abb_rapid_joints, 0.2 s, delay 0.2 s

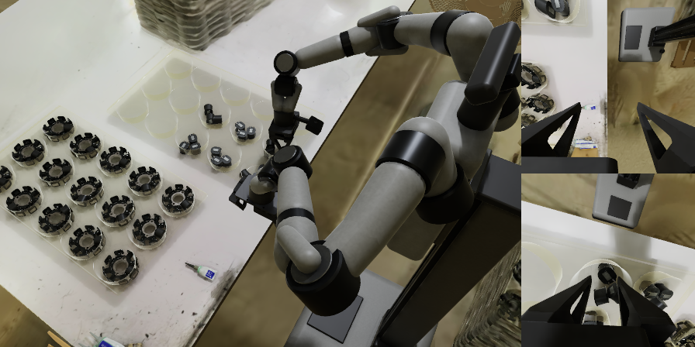R joints -50 32 -62 -74 -66 -65 -40, 401 -122 37, -13 12 -98, -20 97 14, 42. L joints -55 74 -74 -141 -5 57 -57, 312 182 160, 2 0 -100, -100 0 -2, 89. Camera 42 666 1110, 28 -50 -82, -87 -49 0
T_ROB_R: MoveAbsJ [-49.7,31.8,-62.3,-73.8,-66.1,-65.0,-39.6], vmax, fine, tool0;
T_ROB_R: g_MoveTo 42.3;
T_ROB_L: MoveAbsJ [-55.2,73.8,-74.0,-141.3,-5.5,57.0,-57.0], vmax, fine, tool0;
T_ROB_L: g_MoveTo 89.1;

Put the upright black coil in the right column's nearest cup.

T_ROB_R: MoveAbsJ [-47.9,30.6,-61.6,-72.3,-68.8,-65.3,-38.2], vmax, fine, tool0;
T_ROB_R: g_MoveTo 43.2;
